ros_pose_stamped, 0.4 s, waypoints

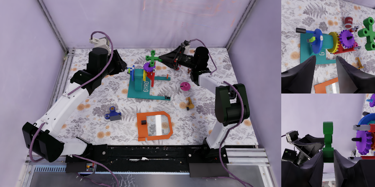R 418 -75 286, 45 89 0, 5 -2 -100, 18. L 359 123 307, 85 -32 -43, -11 -89 45, 35. Camera -194 15 965, 51 2 -86, 1 -100 -1
right_pose: {position: {x: 0.4184, y: -0.0753, z: 0.2857}, orientation: {x: -0.692, y: 0.144, z: -0.182, w: 0.683}}
right_gripper: {position: 0.0180}
left_pose: {position: {x: 0.3585, y: 0.1234, z: 0.3074}, orientation: {x: 0.841, y: 0.067, z: 0.485, w: 0.228}}
left_gripper: {position: 0.0350}

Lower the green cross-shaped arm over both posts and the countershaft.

right_pose: {position: {x: 0.4242, y: -0.0865, z: 0.2624}, orientation: {x: -0.689, y: 0.157, z: -0.162, w: 0.688}}
right_gripper: {position: 0.0000}
left_pose: {position: {x: 0.3588, y: 0.1233, z: 0.3080}, orientation: {x: 0.841, y: 0.068, z: 0.486, w: 0.229}}
left_gripper: {position: 0.0354}
